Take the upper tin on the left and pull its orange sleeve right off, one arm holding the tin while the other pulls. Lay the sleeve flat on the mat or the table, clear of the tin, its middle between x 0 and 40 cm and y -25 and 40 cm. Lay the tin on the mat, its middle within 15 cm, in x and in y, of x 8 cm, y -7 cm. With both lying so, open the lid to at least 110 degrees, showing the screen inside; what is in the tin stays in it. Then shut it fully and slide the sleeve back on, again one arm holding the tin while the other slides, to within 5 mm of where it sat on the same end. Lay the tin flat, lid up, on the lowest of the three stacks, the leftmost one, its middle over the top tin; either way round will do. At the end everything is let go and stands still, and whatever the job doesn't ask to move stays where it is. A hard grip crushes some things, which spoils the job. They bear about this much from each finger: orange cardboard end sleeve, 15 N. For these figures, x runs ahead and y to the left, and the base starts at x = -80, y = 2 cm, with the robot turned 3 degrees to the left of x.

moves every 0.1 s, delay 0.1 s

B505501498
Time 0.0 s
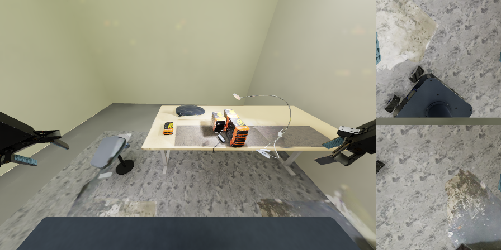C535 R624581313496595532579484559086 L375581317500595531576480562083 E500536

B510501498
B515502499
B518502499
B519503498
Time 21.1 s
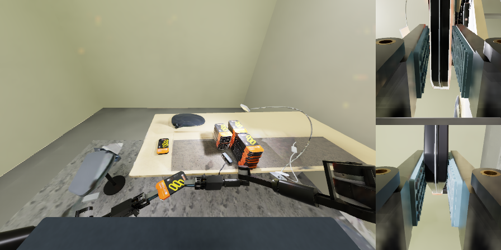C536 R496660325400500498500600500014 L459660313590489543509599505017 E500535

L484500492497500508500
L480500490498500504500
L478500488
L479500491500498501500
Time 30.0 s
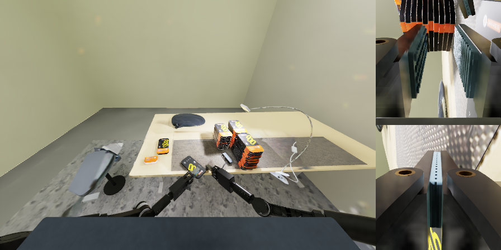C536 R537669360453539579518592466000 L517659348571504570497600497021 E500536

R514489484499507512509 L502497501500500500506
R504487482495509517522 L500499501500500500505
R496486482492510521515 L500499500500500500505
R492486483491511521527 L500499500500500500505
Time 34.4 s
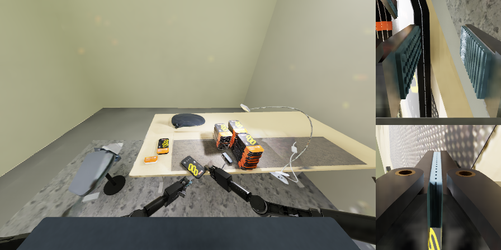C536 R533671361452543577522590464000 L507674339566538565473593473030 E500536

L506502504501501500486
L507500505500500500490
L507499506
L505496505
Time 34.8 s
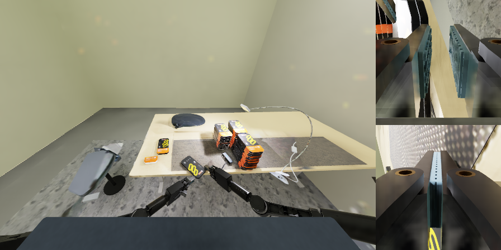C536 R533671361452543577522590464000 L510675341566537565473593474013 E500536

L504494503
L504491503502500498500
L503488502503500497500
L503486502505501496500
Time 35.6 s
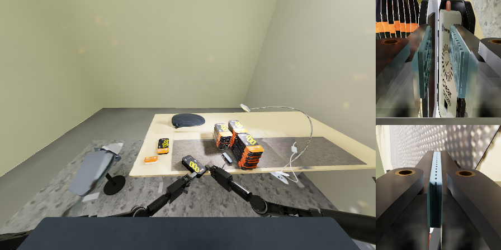C536 R534671362453542577522591464000 L513666344570521568486598485013 E500536

L506492502512501491500
R500500501 L505494501509501493500
R501500502501500500500 L504496500505501495500
R502499502 L504497502502500499510
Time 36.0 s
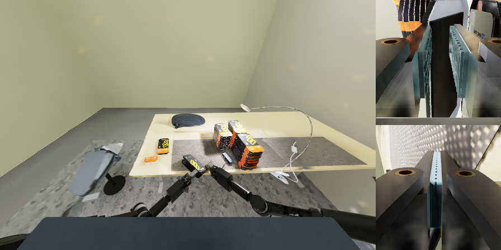C536 R534671362453542577522591464000 L514662345572502570499600499013 E500536

R503500502 L504496504500500501510
R504499501501501501500 L505495506498500501512
R505498499 L506494507498500502509
R511496495502502502500 L505493507499500501508
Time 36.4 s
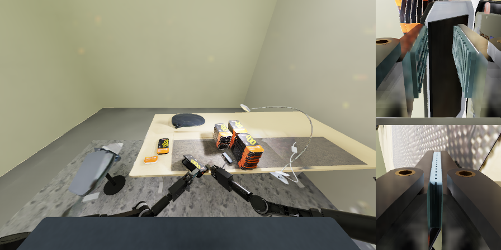C536 R535670362453541578521591465000 L517661347572503570498600498020 E500536

R517494491504503503500 L505493506499500501506
R516491487502505507509 L504495503499500501506
R514489484499507512509 L501497501500500500505
R505487483495509517523 L500499501500500500505
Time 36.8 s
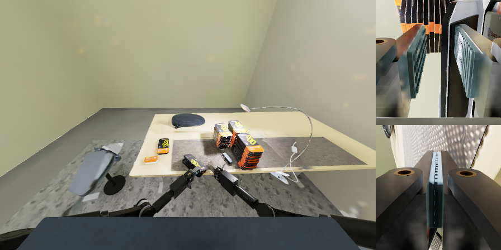C536 R540667357454535582509593465002 L518658349572505570497600497022 E500536

R496487482492510521518 L501500500500500500505
R492486483491510522528 L501500500500500500505
R492487484491510521519 L500500500500500500505
R494490487493508516518 L500500500500500500505
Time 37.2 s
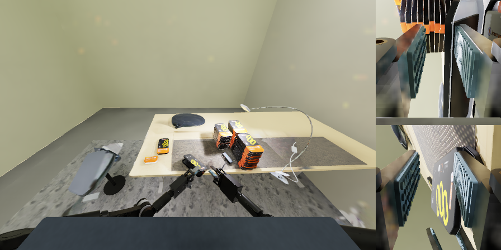C536 R539661350456531584475586456031 L518658349572505570497600497022 E500536

R495493490495506511509 L501500500500500500505
R497496495497503506505 L500500500500500500505
L500500499500500500505
L500500500500500500505
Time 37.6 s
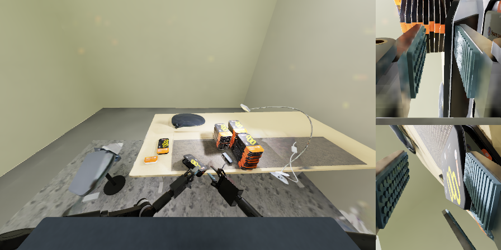C536 R537659346458530585460578452042 L518658349572505570497600497022 E500536

L500500500500500500505
L500500500500500500505
L500500500500500500505
R498501501502500501500 L500500500500500500505
R496503501504500501500 L500500500500500500505
R490507501509499501493 L500500500500500500505
R485510502512499501493 L500500500500500500505
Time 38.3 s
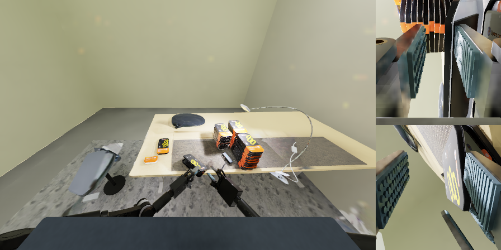C536 R536660347457526587459580456042 L518658349572505570497600497022 E500536

R482511505511499500488 L500499500500500500505
R479509508510499501495 L500499500500500500505
R484506509506499501493 L500500500500500500505
R486502509502499502500 L500500500500500500505
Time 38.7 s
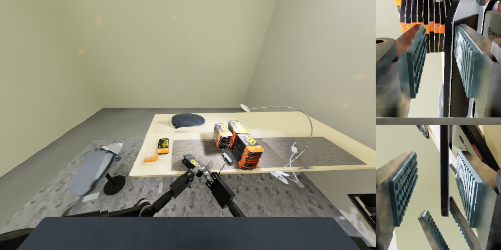C536 R529664350456512589458585468030 L518658349572505570497600497022 E500536

R492498507499500504493 L497499497500500500505
R497497504497501506491 L493499493500500500505
R502495504495502511491 L483499490499499501505
R504493505493502515500 L476499488497497502505
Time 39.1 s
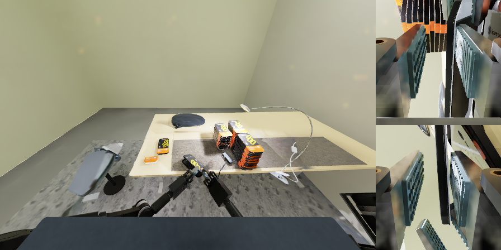C536 R526664352456510589451580466018 L516658347572505570496600497022 E500536

R506491507490502520500 L468497495493491504511
R507490508488502524500 L460498504490486507511
R508491510489503524500 L457498514485482508515
R509491511489503524500 L455498521483479509512
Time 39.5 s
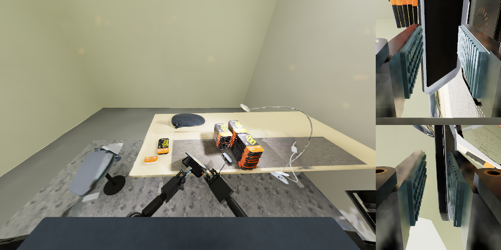C536 R529660355456510589427553457016 L501657347559519579488598485028 E500536

R508492512488503524506 L454498522483479507515
R508493514488503524506 L453498521485481506512
R508496515490502521508 L448499522488483504510
R509499515491502518505 L444501523490484503507
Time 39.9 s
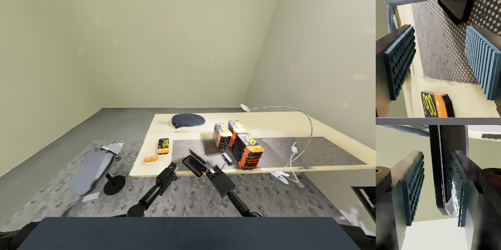C536 R532657360456511589412513455020 L481656356531543585486590459039 E500536

R510504514494502513509 L441502523491486503507
R510507513496501509508 L439502524492486502507
R507508510498500504513 L441503523493487502508
R506508507500500501509 L445503521493488501507
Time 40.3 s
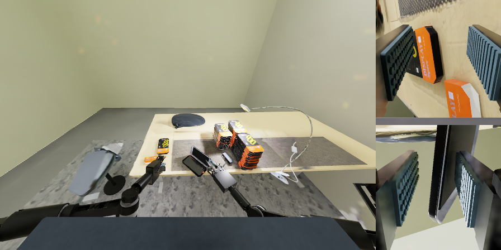C536 R537660366456511589410493457029 L456658366511556582493583445041 E500536

R503505504500500501506 L458501517495491501507
R501502502 L471500512497494501506
L485500506498497500506
L495500502499499500505
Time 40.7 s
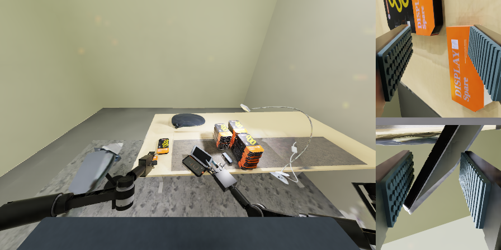C536 R538662367456510589410492456035 L440659371501561579500579439043 E500536

L499500500500499500505
L500500500500500500505
L500500500500500500505
L499500500500500500505
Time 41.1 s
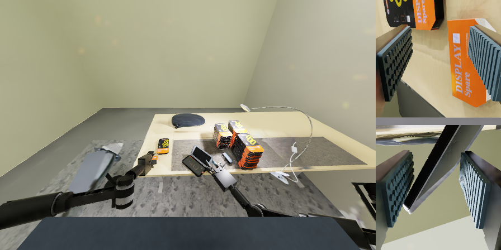C536 R538662367456510589410492456035 L439659372500562579500579438043 E500536

L500500500500500500505
R500498499 L500500500500500500505
R499497498 L500500500500500500505
R496495496500500498493 L500500500500500500505
R494492493501500497493 L500500500500500500505
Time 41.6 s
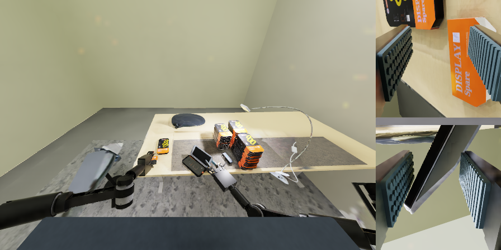C536 R537660367456510589410493456035 L438659372500562579500579438043 E500536

R492491489503500494490 L500500500500500500505
R490491487505499490500 L500500500500500500505
R491494485507498485495 L500500500500500500505
R491498484509498481500 L500500500500500500505
